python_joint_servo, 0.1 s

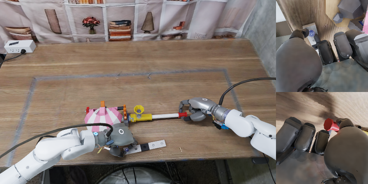R joints -60 -66 -24 -92 -9 21 9, 475 -243 26, -3 51 -86, -100 -1 3, 17, tips -45 -151 231, -44 -177 231, -14 -138 140, 5 -143 133, 21 -150 124. L joints 50 54 41 -121 55 -19 -25, 332 14 20, -1 0 -100, 72 -69 -1, 14, tips -62 156 218, -62 179 218, -32 150 130, -10 154 129, 2 168 110. Camera 34 -9 875, 57 -4 -82, -7 -100 0
right.servo_j([-1.041, -1.153, -0.414, -1.602, -0.149, 0.360, 0.153])
right.gripper.move(0.017)
right.move_thumb(-0.045, -0.151, 0.231)
right.move_index(-0.044, -0.177, 0.231)
right.move_middle(-0.014, -0.138, 0.140)
right.move_ring(0.005, -0.143, 0.133)
right.move_little(0.021, -0.150, 0.124)
left.servo_j([0.866, 0.934, 0.710, -2.118, 0.961, -0.336, -0.438])
left.gripper.move(0.014)
left.move_thumb(-0.062, 0.156, 0.218)
left.move_index(-0.062, 0.179, 0.218)
left.move_middle(-0.032, 0.150, 0.130)
left.move_ring(-0.010, 0.154, 0.129)
left.move_little(0.002, 0.168, 0.110)

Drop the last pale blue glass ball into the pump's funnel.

right.gripper.move(0.000)
right.move_thumb(-0.045, -0.150, 0.231)
right.move_index(-0.044, -0.176, 0.231)
left.servo_j([0.798, 0.915, 0.687, -2.146, 0.885, -0.340, -0.525])
left.gripper.move(0.007)
